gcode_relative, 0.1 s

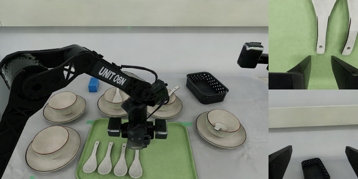R 382 -329 353, 100 -3 -2, -3 -100 -4, 83. L 301 19 44, 12 -2 -99, 6 100 -1, 30. Camera -104 24 552, 81 1 -59, 2 -100 0

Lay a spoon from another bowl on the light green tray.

T2 G91 G1 X18.6 Y2.0 Z11.2 A-0.6 B-1.9 C0.0 S32.3
